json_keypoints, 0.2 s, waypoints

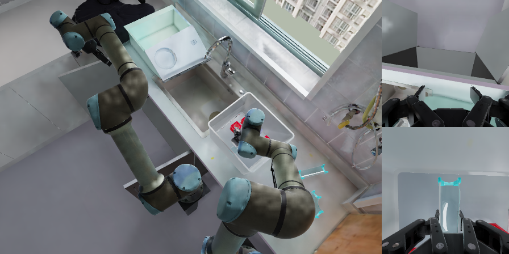R 353 212 741, 0 0 -100, -3 100 0, 38. L 36 976 898, 33 -18 -93, -5 98 -20, 88. Camera -132 8 1928, 26 34 -91, 80 -60 0
{"right": {"points": [352.4, 211.7, 860.5, 353.4, 182.7, 740.6, 351.8, 240.7, 740.5]}, "left": {"points": [-3.2, 997.3, 1009.3, 33.6, 1028.7, 887.0, 39.0, 923.5, 909.0]}}

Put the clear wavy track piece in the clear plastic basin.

{"right": {"points": [352.5, 211.9, 860.3, 353.4, 177.0, 740.4, 351.3, 246.4, 740.2]}, "left": {"points": [-3.2, 997.1, 1009.8, 33.6, 1028.6, 887.6, 39.1, 923.4, 909.5]}}
